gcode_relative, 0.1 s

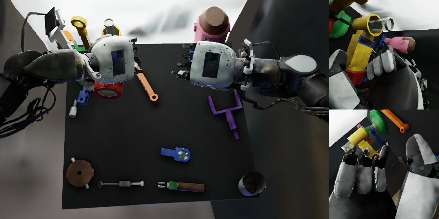R 519 -95 142, -12 33 -94, -19 -93 -30, 42, tips 41 100 63, 44 32 69, 24 70 -1, 38 69 -17, 50 68 -32. L 541 113 170, 24 13 -96, 32 -95 -5, 52, tips 21 -106 78, 21 -26 80, 20 -72 15, 37 -71 4, 53 -69 -8. Camera 150 -3 854, 37 -2 -93, -3 -100 0

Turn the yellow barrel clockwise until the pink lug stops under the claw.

T1 G91 G1 X0.0 Y0.0 Z0.0 A0.0 B0.0 C0.0 S39.9
T2 G91 G1 X0.8 Y-0.3 Z1.1 A-0.1 B-0.5 C0.0 S68.0
T2 M100 (thumb) -0.2 -1.9 0.2
T2 M100 (index) -0.2 1.3 0.2
